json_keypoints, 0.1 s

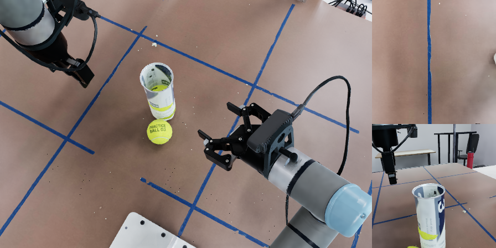R 373 35 197, 28 88 -38, 95 -32 -2, 87. L 322 377 181, 1 0 -100, -2 -100 0, 87. Camera 148 -15 771, 30 16 -94, 46 -89 0
{"right": {"points": [338.6, -71.2, 242.4, 321.8, 51.5, 198.2, 423.5, 17.6, 195.8]}, "left": {"points": [321.5, 376.4, 300.7, 321.1, 323.1, 180.6, 323.2, 430.4, 180.9]}}

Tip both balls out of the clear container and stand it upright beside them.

{"right": {"points": [352.1, 11.0, 213.3, 332.5, 134.4, 172.5, 435.4, 104.2, 172.7]}, "left": {"points": [320.2, 372.3, 300.8, 319.9, 318.8, 180.8, 322.1, 426.0, 180.9]}}
